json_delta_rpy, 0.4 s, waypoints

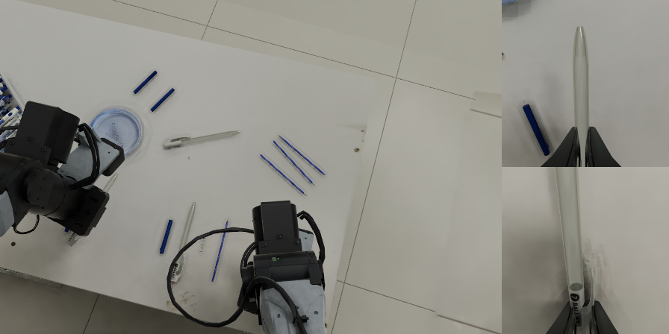R 197 -128 17, -1 0 -100, -3 -100 0, 12. L 263 177 61, 14 -8 -99, -28 -96 4, 7. Camera 134 -104 812, 31 7 -95, 22 -97 0

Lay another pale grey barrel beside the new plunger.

{"right": {"grip": 0.07}, "left": {"position": {"x": -9.6, "y": 17.1, "z": -17.6}, "rotation": {"roll": 1.5, "pitch": -2.3, "yaw": 12.1}, "grip": 0.03}}
